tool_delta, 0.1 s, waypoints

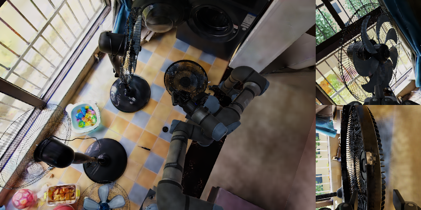R 497 1865 676, -87 34 35, 32 94 -12, 52. L 66 953 339, -67 16 72, 68 51 52, 0. Camera 1929, 0 97 26, 100 0 0

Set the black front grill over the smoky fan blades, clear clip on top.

R499499511500500501501 L500501500500500499500
